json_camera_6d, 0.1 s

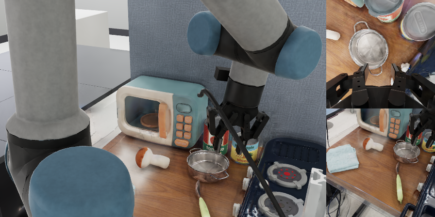R 147 82 773, -16 91 38, 98 10 17, 43. Camera 479, 0 -91 -41
{"arm": {"position": [0.147, 0.082, 0.773], "rotation": [-0.116, -0.404, 0.907, 0.980, 0.101, 0.170], "gripper": 0.043}}

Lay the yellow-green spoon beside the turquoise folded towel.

{"arm": {"position": [0.115, 0.120, 0.706], "rotation": [-0.105, -0.412, 0.905, 0.992, 0.022, 0.125], "gripper": 0.043}}
